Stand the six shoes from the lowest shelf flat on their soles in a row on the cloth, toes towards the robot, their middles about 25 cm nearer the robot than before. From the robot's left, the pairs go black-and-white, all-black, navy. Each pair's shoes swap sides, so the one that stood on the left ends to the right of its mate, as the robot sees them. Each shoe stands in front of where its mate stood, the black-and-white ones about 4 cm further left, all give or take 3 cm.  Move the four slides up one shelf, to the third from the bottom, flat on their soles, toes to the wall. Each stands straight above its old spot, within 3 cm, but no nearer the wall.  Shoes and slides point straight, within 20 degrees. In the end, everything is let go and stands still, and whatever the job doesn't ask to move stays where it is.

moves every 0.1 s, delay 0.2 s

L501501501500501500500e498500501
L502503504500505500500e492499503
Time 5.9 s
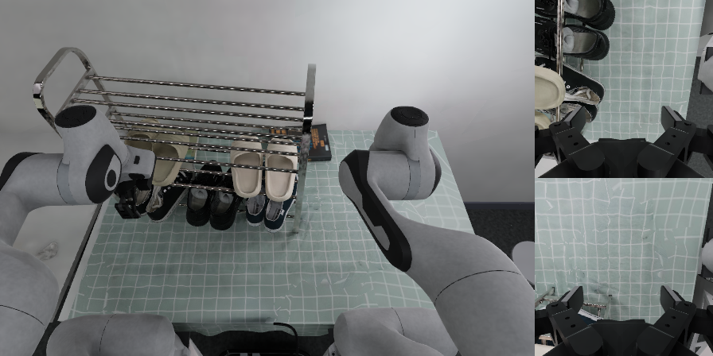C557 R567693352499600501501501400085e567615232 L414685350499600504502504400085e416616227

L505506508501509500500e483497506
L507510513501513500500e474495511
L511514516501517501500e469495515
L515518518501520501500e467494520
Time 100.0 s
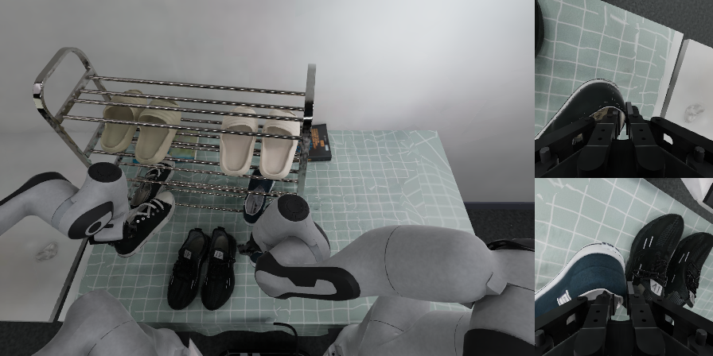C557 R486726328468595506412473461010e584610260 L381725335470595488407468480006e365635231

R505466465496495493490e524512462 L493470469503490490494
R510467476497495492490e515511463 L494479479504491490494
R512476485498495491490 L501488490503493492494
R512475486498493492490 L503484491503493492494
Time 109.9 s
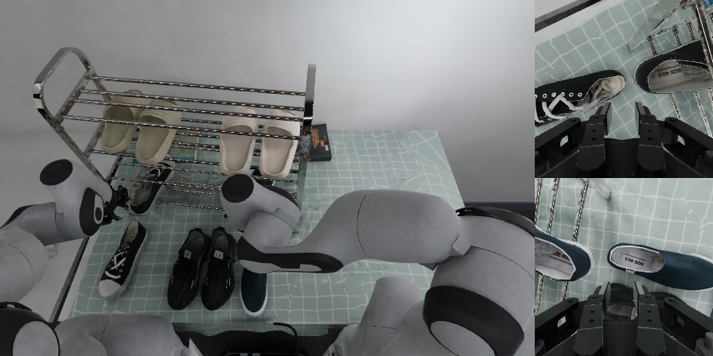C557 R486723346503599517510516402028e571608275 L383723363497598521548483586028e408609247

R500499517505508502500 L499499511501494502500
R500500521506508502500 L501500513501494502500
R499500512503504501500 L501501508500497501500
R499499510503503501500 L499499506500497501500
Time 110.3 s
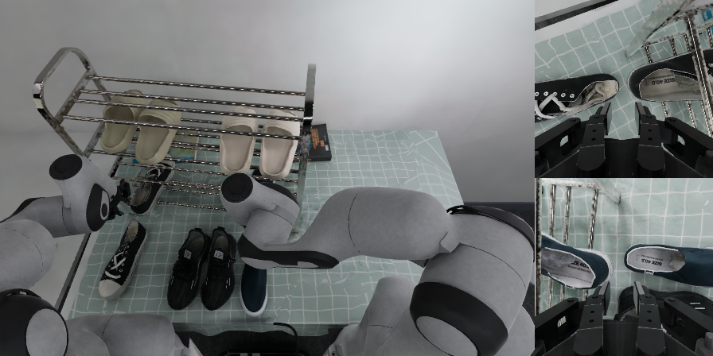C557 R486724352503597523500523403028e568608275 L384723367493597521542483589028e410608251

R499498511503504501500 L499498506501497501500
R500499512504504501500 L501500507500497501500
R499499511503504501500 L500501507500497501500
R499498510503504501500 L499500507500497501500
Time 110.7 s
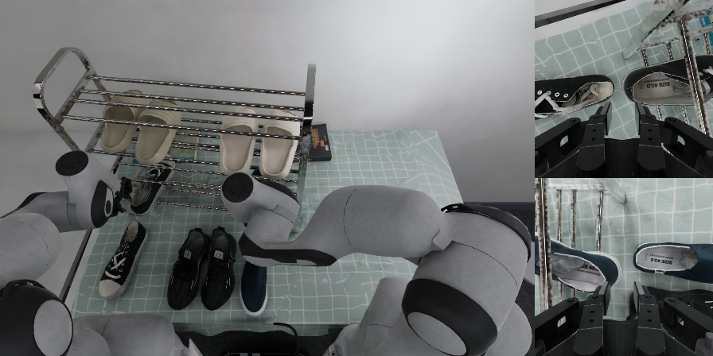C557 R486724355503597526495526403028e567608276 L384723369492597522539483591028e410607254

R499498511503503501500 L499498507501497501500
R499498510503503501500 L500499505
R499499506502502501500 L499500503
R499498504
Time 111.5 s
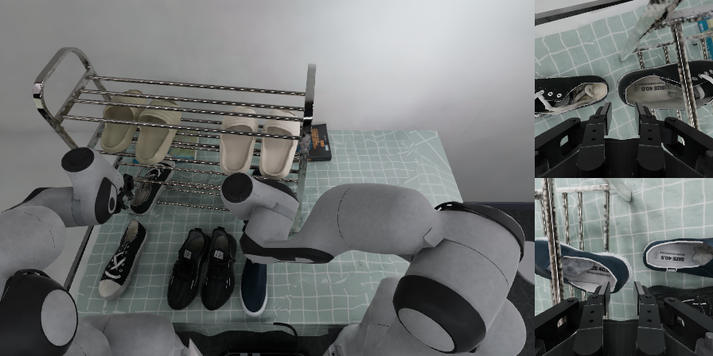C557 R486724359503596529490529405028e565608277 L384723371490597522536483592028e411607257

hold
hold
hold
hold
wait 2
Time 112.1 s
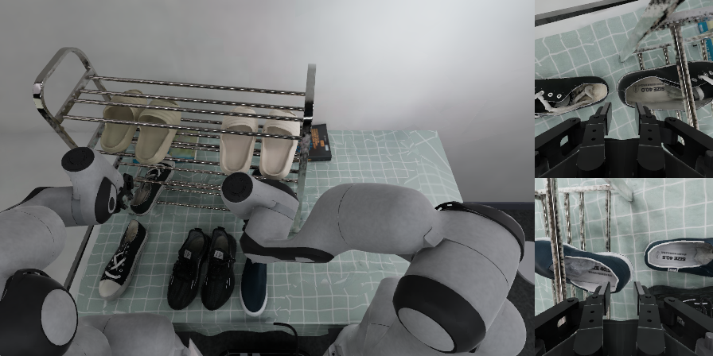C557 R486724359503596529490529405028e563608277 L384723372490597522535483592028e410607258

hold
R494512504500504500500 L499512503
R488524508500509500500 L497524506
R489533511500506499500 L497533508
R495531510 L497531508
R502526509 L498527507
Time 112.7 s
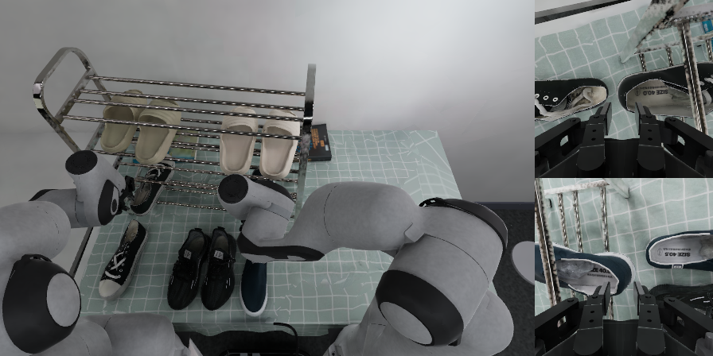C557 R483732362507595529483530406028e557609280 L383731373490597521535483592028e410607266

R502527510 L497527507
R499519506500499500481 L499517505500500500481
R498507502500500500481 L500505503500500500481
R498496492493500502476 L501496498496500501476
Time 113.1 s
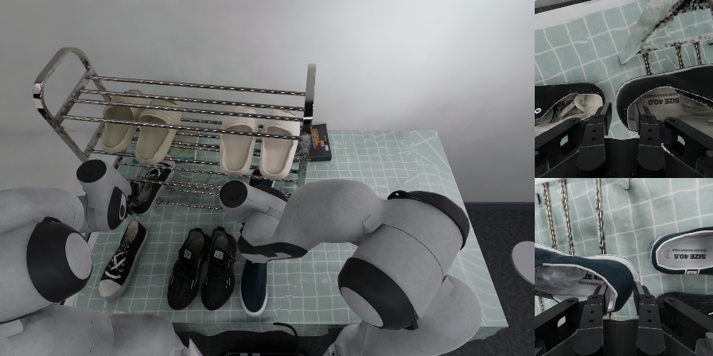C557 R484743365506595529483530406024e549611284 L382743376489597521535483592024e409607277

R498496486486500503485 L500495495492499502484
R497499480481500503490 L499494497491499503490
R496499482482500503491 L499495497491499504491
R497497490489499502491 L502496498495499502491
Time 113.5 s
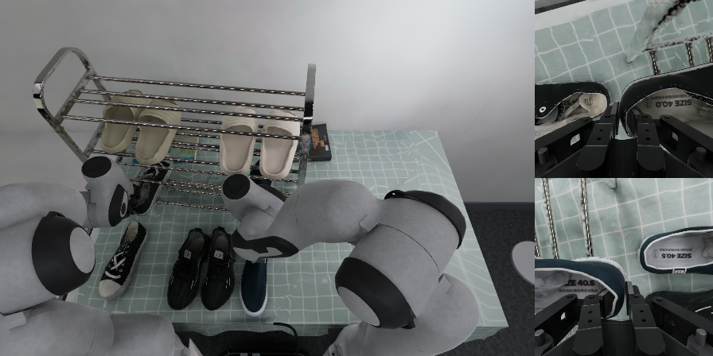C557 R484743360503599513481514403009e548611284 L382742374487598512535494593009e410608279

R501497497496499500491 L504496500
R506496499499499498491 L508493500500499498491
R507494496498500498491 L510492498499498498491
R507492497498500499491 L511491498
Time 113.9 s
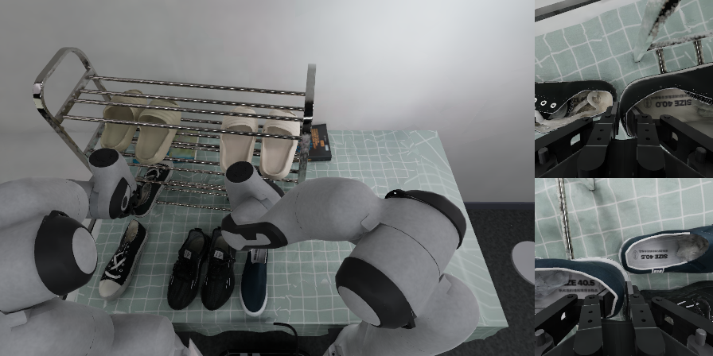C557 R485742357503600503482503402009e549611284 L383741373485599506534499594009e410608279

R506494498498499499491 L508492499500499498491
R506496498 L507493498499499498491
R505495498498500499491 L507493498
R506494498 L508492500499499499491
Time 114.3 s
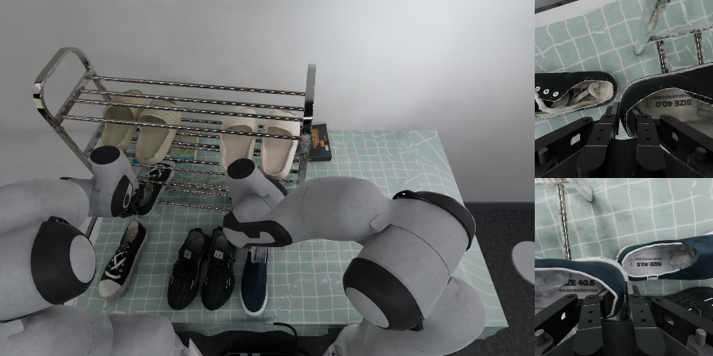C557 R487740355504600500483501401009e551610283 L386740372486599505533500595009e410607277

R505495498498499499491 L507493500
R501498499 L504495500
L502497501
R498499501 L502497501
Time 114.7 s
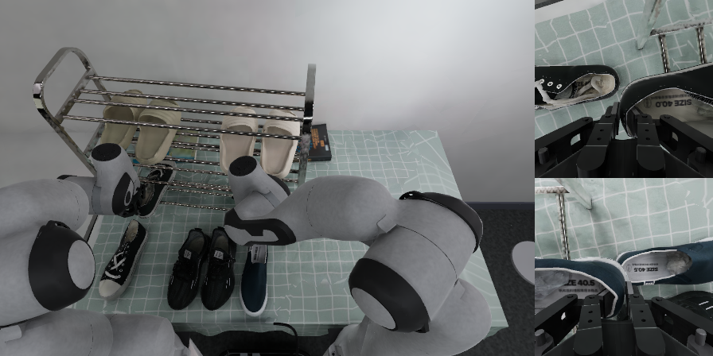C557 R490739354506600497483498401009e552610283 L388738371487599503532502595009e411607275

R498499501 L501497501
R498499501 L501497501
L501497501
L501497501
L501497501
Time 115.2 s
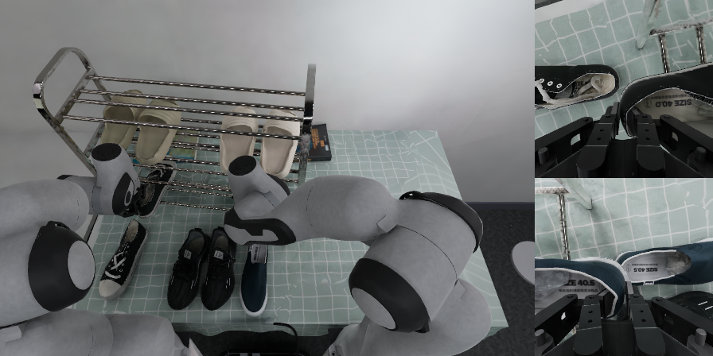C557 R489738354506600498484499401009e552610283 L388738371487599503532501595009e411607275

L501498501
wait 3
R510498489499499500491 L511499491
R520497477497498501491 L520498482498500500491
R527495470496497501491 L526496475497500501491
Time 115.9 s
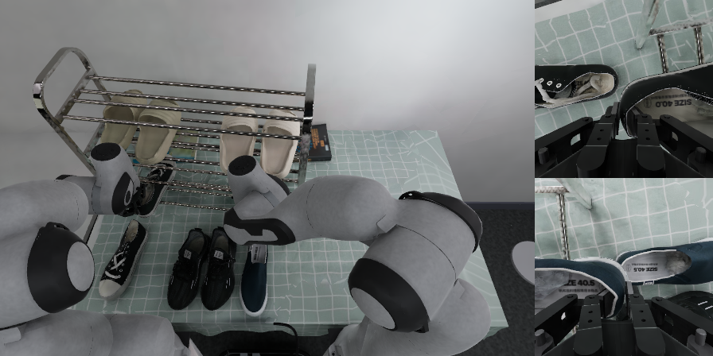C557 R490738353506600497484498401009e555609282 L389737370488599503532501595009e411607273

R519495481498498501491 L515496485
R511493481496498500491 L506495484498500502491
R508490473493498500491 L503494476496500502491
R511487464490498501491 L506490468494500502491
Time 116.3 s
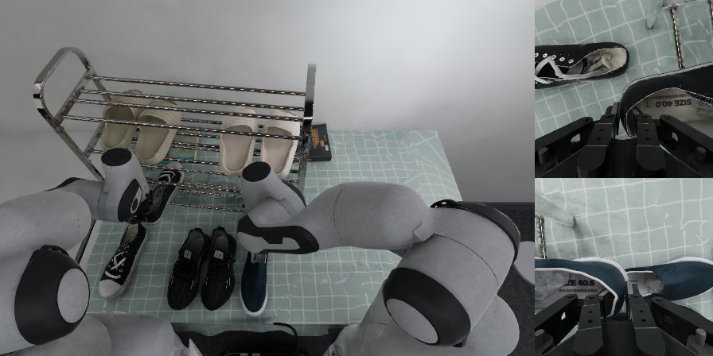C557 R497736344505600492488493401008e565608277 L396736362487599499532505595009e412607264

R508490477494499502491 L505491480497500501491
R503489479495500501491 L498491482497501502491
R499486475494499501492 L493491478495501502491
R499480466492499501492 L491486469494501502491
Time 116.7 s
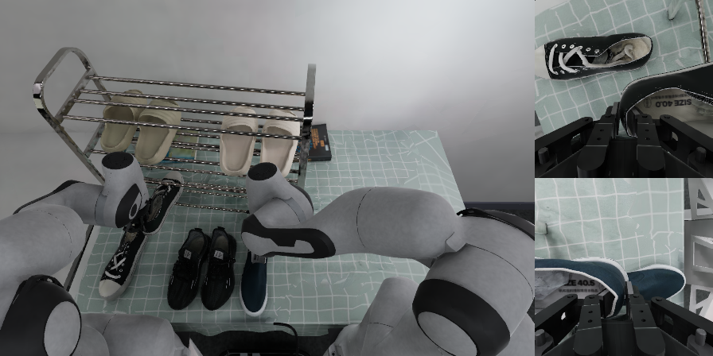C557 R500732333504598481489482402008e573608273 L398733353485599493532511594009e412607255

R501486478495500501492 L493488481497501501491
R501487480498498501492 L493490482498501502491
R499484476500496501492 L491490478496502502491
R499476468499496502492 L489485471495502502491
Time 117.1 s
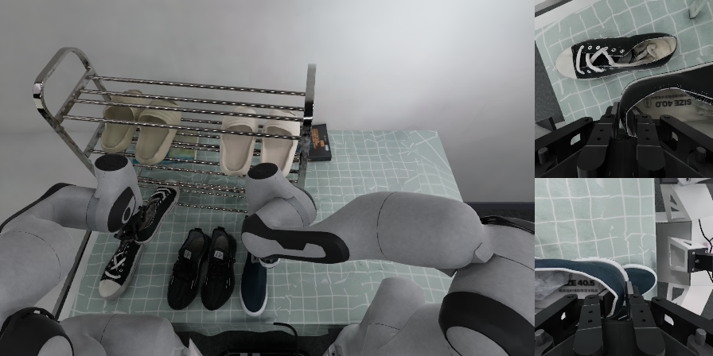C557 R499726322503596474492474404008e580608270 L395728343483598487533518593009e412609245

R501483479 L492487481
R504484484505493503492 L486483480498503499491
R504480482511487504492 L478476475498506498491
R505476480512488505492 L472469474499506496491
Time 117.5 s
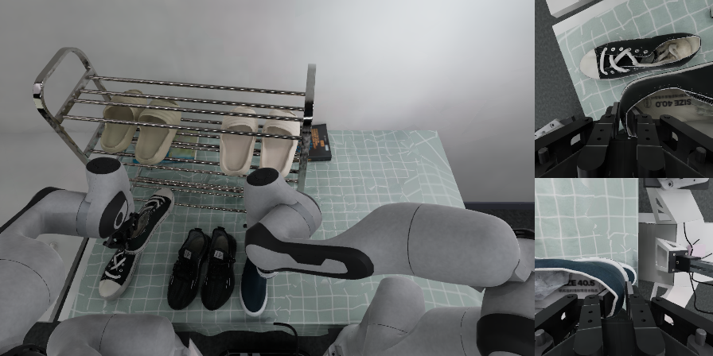C557 R499718313502597475500475403008e591611265 L391723334481597483537523590009e412613233

R508481486510491504492 L474471483501506495491
R506489494508492502492 L478480490501506495491
R502494496505479503492 L476479493501506495491
R501498498502466503492e515507517 L475476493503507494491
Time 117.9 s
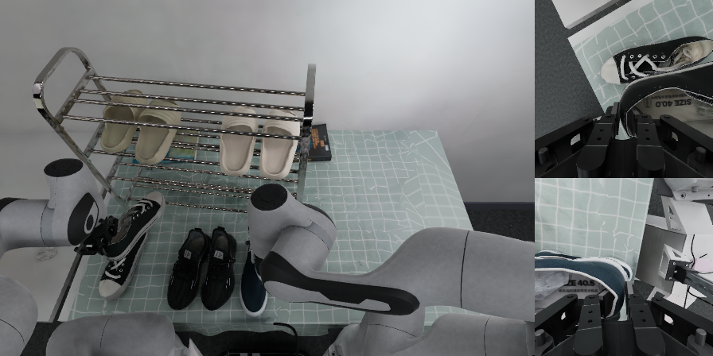C557 R500709307499599490518490402008e603616260 L380712326487598484546520586009e413620222

R501502501500466503492e512505524 L475475493503507494491e492509487
R501501501500466503492 L475477494503507494491
R501499501501464503492 L476477495503507494491
R501499501500466503492 L476477496503506494491
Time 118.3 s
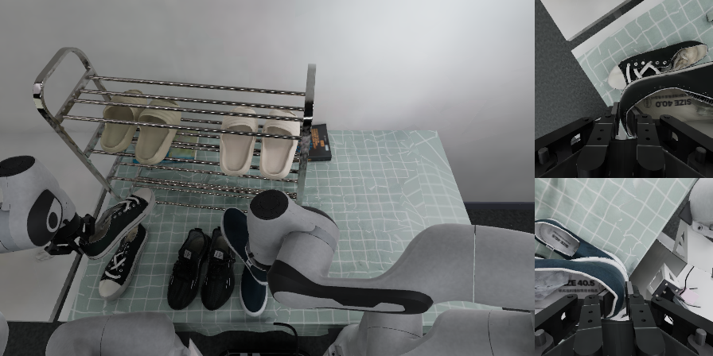C557 R500709306500600491564494424008e608618265 L371702324495599490556512582009e411623217

R500500501500459504492 L486486497501527495491
R500499501500450505492 L497497499499548496491
R503501511501462504492e512512528 L503503501499553496491
R505504522501478502492e508508521 L499501500500551496491
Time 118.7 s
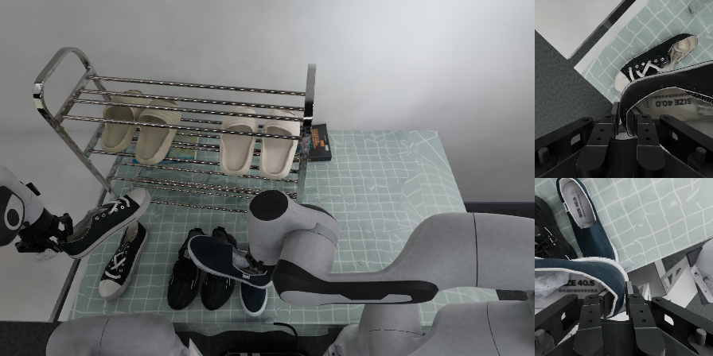C557 R500709306500600492598499479008e611621272 L365696323499600492585505552009e405626214

R505505529502482502492 L496498498500552495491
R503505526502482502492 L498498498499553496491
R502505524503483502492 L506507511500536497491
R503506524502483502492 L513514522500519497491e481495514
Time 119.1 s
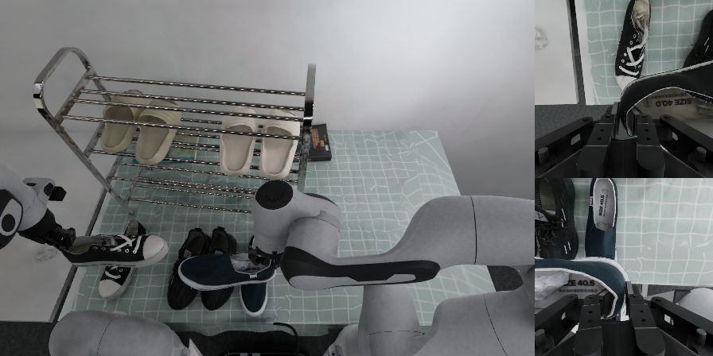C557 R503711316499600494600501510008e614624279 L365696323499600493597499474009e392631212

R501503516501489501492 L511514520500510498491e492489515
R501503515501489501492 L510513518500510499491
R501504517503484501492 L512512521502514498491
R502505515502489501492 L512512517501510498491
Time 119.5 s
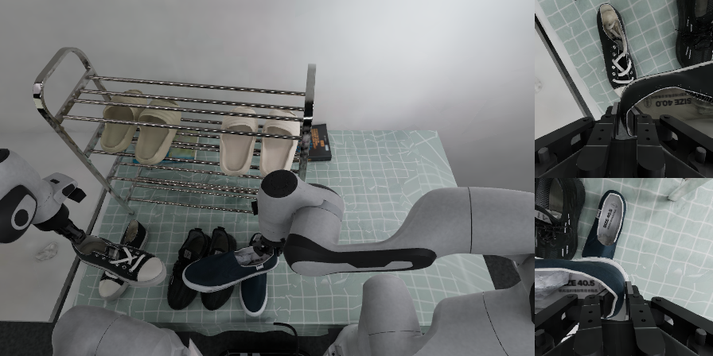C557 R504712323499600497595502530008e614624282 L370701330500600494588497453009e385631216

R502505515501489501492e505506511 L512514520500511498491
R501506515502484501492e505507513 L511514522501515498491
R501505511501489501492 L509512517501510498491
R503506511501489502492 L510513517501510499491
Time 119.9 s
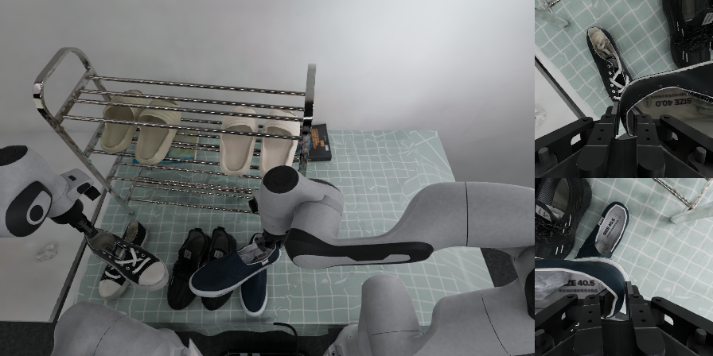C557 R506715330499600499587501550008e615625285 L376707339504600495576494436009e380629222

R502506513502483502492 L511514519502515498491
R504511516502482501492 L516520522501518498491
R503511514502482501492 L517521522501518498491
R501510512503481501492 L514517519502518498491
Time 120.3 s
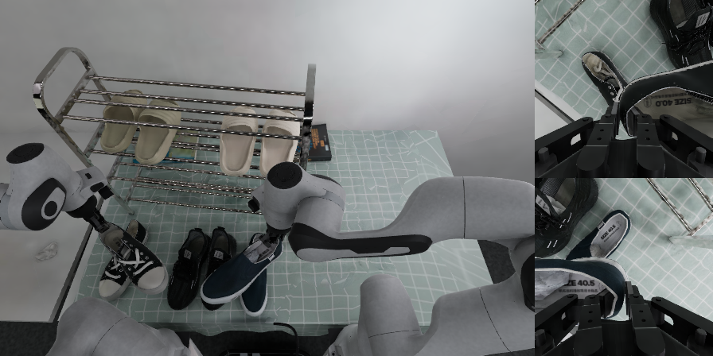C557 R508718336498600501574501567008e616627288 L382713346506600497561494421009e375628229

R502511511503481501492 L511517516503518498491
R503513509502481501492e508512512 L511517513502517499491
R503514507502481501492e509513513 L514518512502517499491
R502514507502482501492 L513518511502518498491
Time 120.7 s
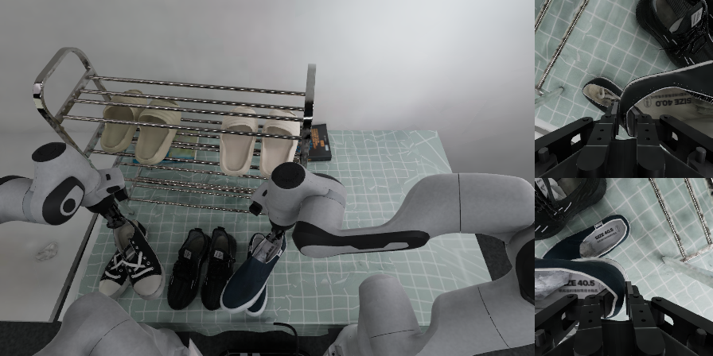C557 R509722341497600505552497585008e617629291 L389720353508600499537496407009e369627238

R503515508503482500492 L511518510503518498491
R502518509503481500492 L510521511503517499491e494498519
R502520510503481500492 L511523513503517499491e496496524
R502524513502484500492 L510528516502515499491
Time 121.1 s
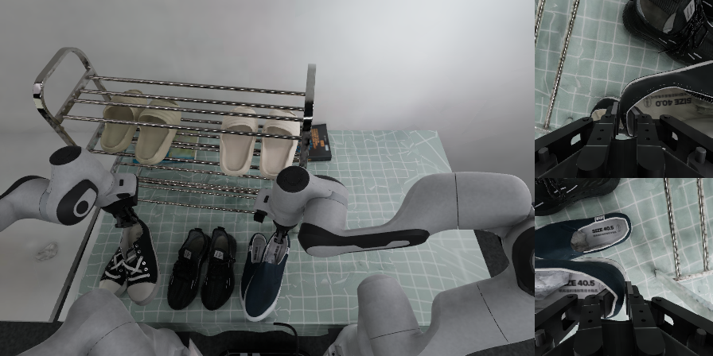C557 R511729345496600508526494596008e619633295 L394727357511599500511499401009e365627246

R502526515502486500492e497508517 L508530518502513499491
R500523514502488500492e497508517 L504527517502511500491
R498525513501492500492 L501527516501507500491
R498528514501494500492 L499529516501504500491
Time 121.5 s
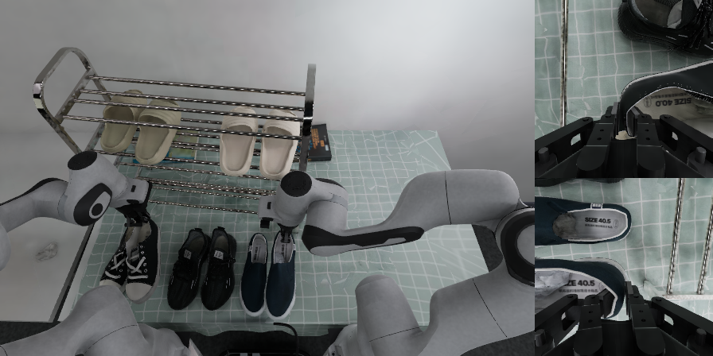C557 R513739351496599510505490599008e618634301 L399739363513599501490503400009e364626258

R499531515501494500492 L498530516501504501491
R497522511501496501492 L499522511501503501491
R496517506 L497517507
R496516503 L495516504
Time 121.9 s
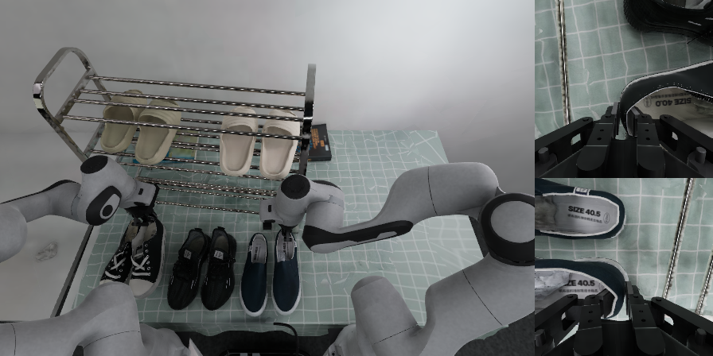C557 R513750357495599511498489599008e614636308 L399749369514599502485504401009e363626270

R496517501500499500492e495508514 L495517503
R495513502e497508512 L498512504
R496509501 L498509504
R497508500 L497508503
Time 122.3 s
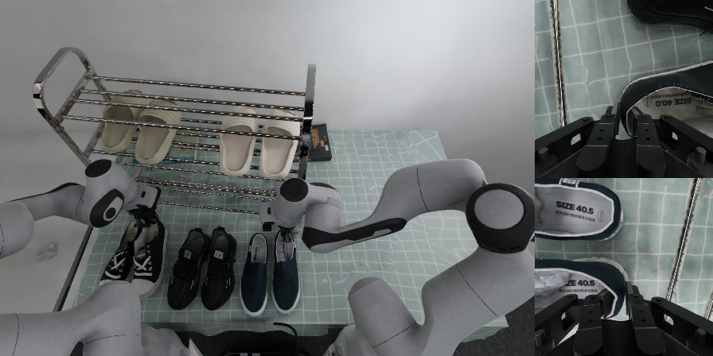C557 R512755358495599511496489599008e612638312 L398755370514599502485504401009e362627276

R497508500 L498508502
R497508500 L498507502
R497508500 L498507502
R497507499 L498507502
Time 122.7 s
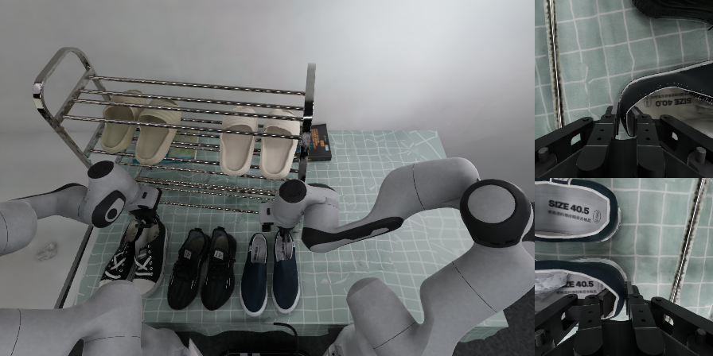C557 R512758359495599511497489599008e611640315 L397758371514599502485504401009e361628279

R497505498 L499504501
R497503498
R497501498
R498501497
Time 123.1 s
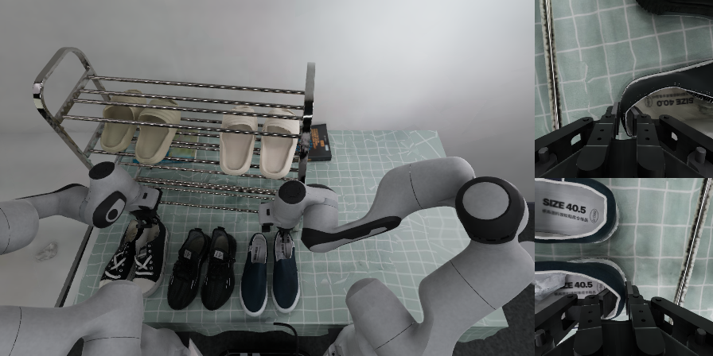C557 R512760359495599511497489599008e611640316 L397760372514599502485504401009e361629280

R498501497
R498501497
R498501497
R498501497
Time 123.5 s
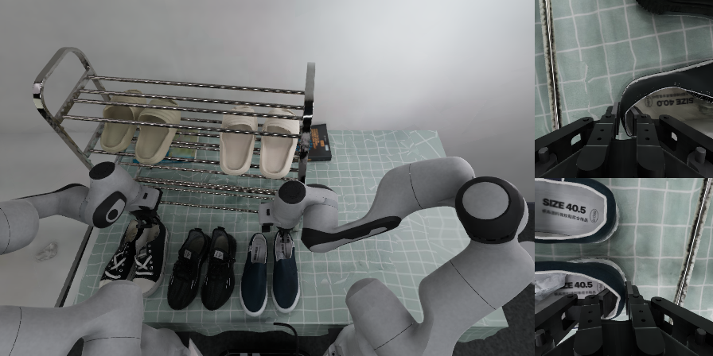C557 R512760359495599511497489599008e611640316 L397760372513599502485504401008e361629280

R498501498
hold
hold
hold
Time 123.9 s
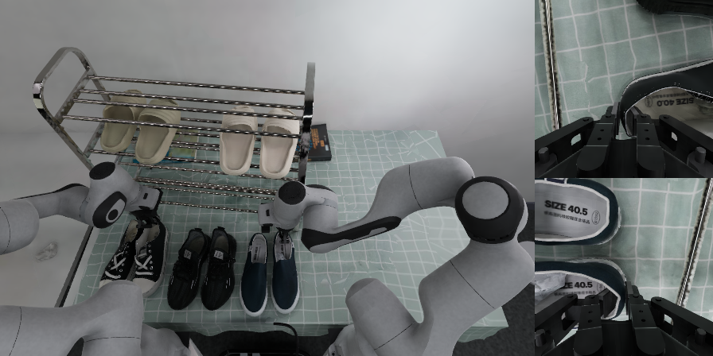C557 R511760359495599511497489599008e611641316 L397760372513599502485504401008e361629280

R498498500501499501492 L500500499500501500520
R497497500502499502492 L500499499500501500520
R496498500502500503492 L499498499500501500519
R495499500502501503492 L499497499499500500510
R496501500 L497483497503500499500
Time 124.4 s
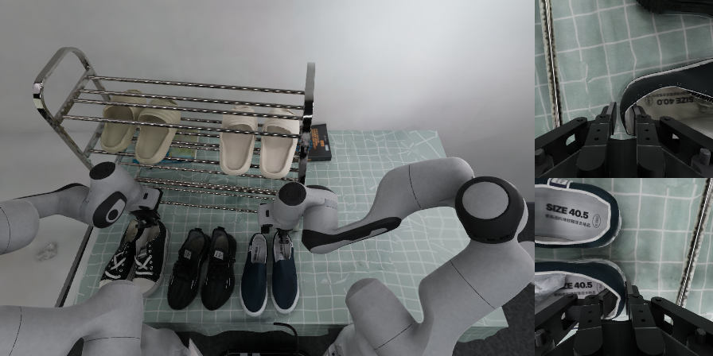C557 R510760359493599513496487599008e611641316 L397759372513599502484505401026e361628278

R498502500 L497469496507499499500
L495473493507499499500
R500500500500500500520 L497478485
R500499499500500500520 L499475483
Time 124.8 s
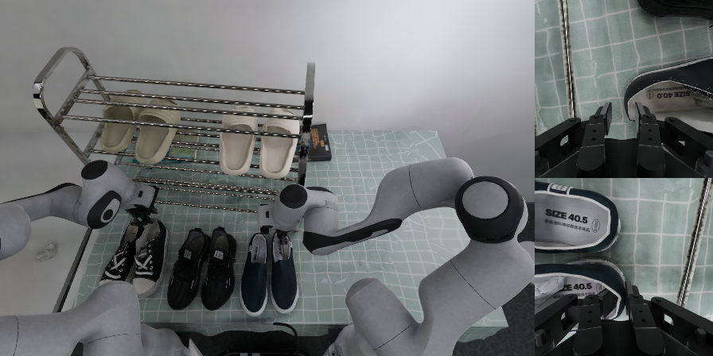C557 R509760359491599514497486599008e611641316 L395750371513599510485512402028e363626270

R500499499500500500520 L496473483
R500498499500500500517 L495475480
R501497500500500500508 L500474479
R501497500 L499474481
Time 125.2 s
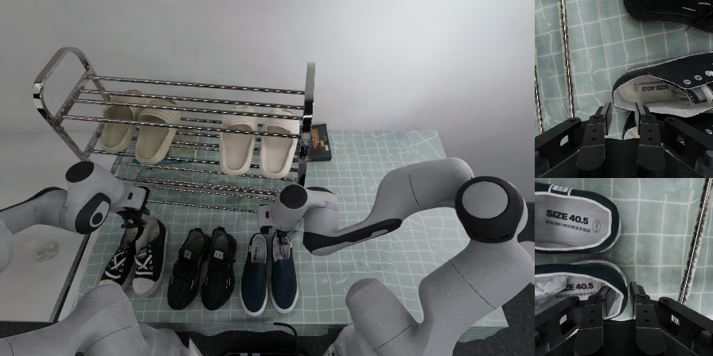C557 R509760359491599514497486599028e611641316 L393741365514599510485512402028e364626255

R503481496504500499500 L498472477
R505465492509500499500 L499469473
R507460484507501498500 L500476481
R507469477 L499492492
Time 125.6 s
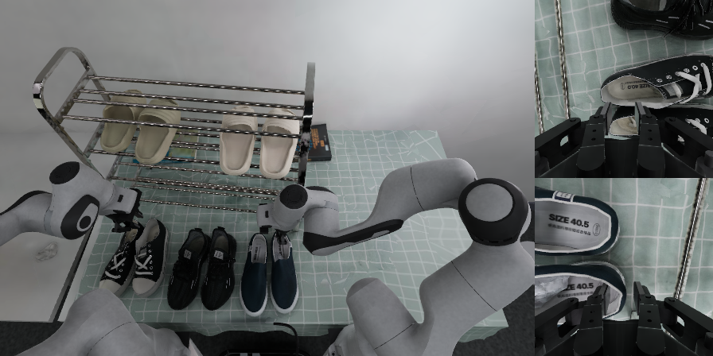C557 R508753358491598520497480598028e613639312 L393730356513599510485512402028e364629241

R503477482e519504482 L503503501
R502476482e521508484 L503500502
R502476480 L499498501
R502477481
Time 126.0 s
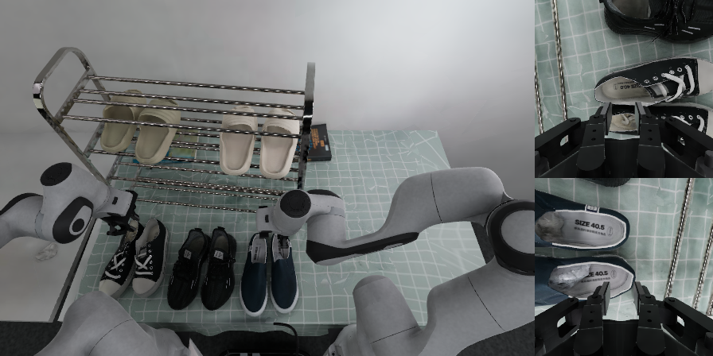C557 R509741350492597521497478598028e617635301 L392728354513599510484512402028e365632235

R502487489
R501490492
R501490491
R501488490
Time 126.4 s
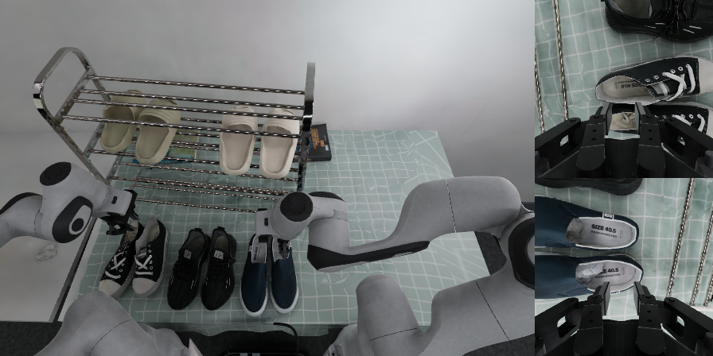C557 R509735345492597521497478598028e622636297 L392728354514599510485512402028e365632235

R503491492
R502493494e508507497
R502494494e507508499
R501495494
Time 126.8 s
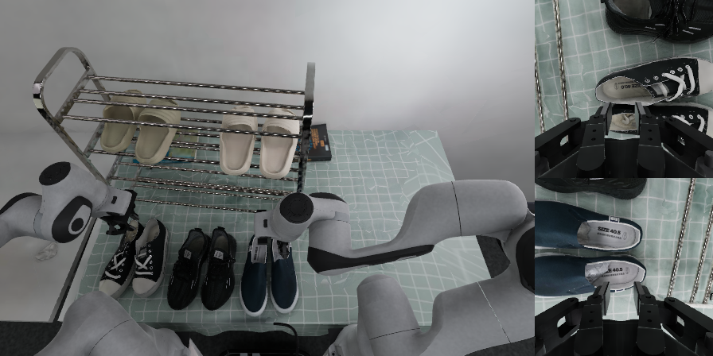C557 R508730342492597522497478598028e624638296 L392727354514599510485512402028e365632235

R501495494 Le496505499
R501494494 Le496505499
R502496496
R502498498
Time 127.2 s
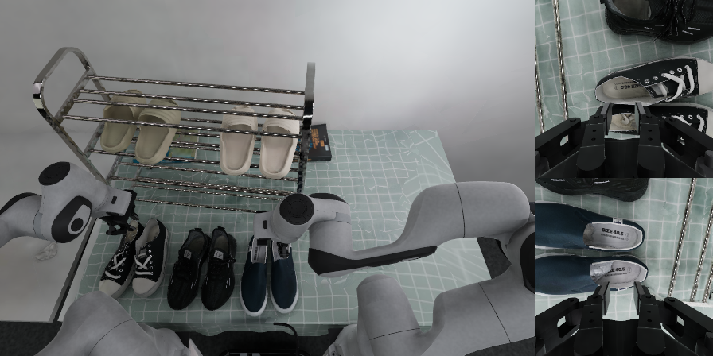C557 R508728340492597521497478598028e625640296 L392727354514598510485512402028e365632234

R502500499
hold
hold
hold
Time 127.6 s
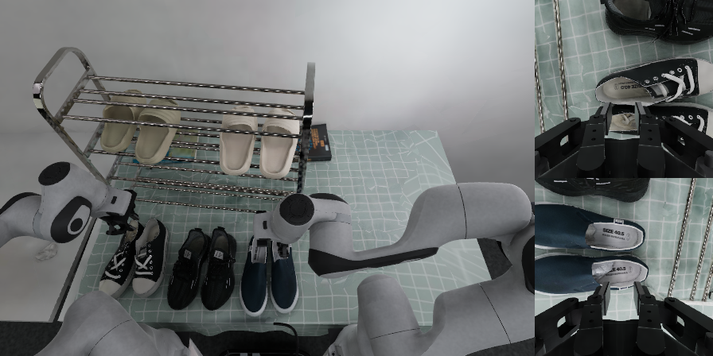C557 R508728339492597521497478598028e626640295 L392727354514599510485512402028e364633234

hold
hold
hold
hold
